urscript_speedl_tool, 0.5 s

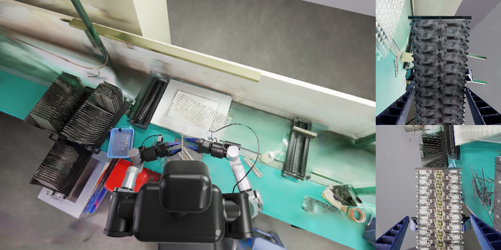R -16 1149 351, -91 19 38, 12 97 -20, 86. L -55 1150 330, 95 -7 29, -13 -97 22, 74. Camera 1330, -1 93 38, 100 1 0

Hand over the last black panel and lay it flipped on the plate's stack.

speedl(in_tool([-0.007, 0.001, 0.015, 0.00, 0.01, 0.00]), a=5) # right
rq_move(40) # right
speedl(in_tool([-0.001, 0.001, -0.001, 0.00, 0.00, 0.00]), a=5) # left
rq_move(171) # left
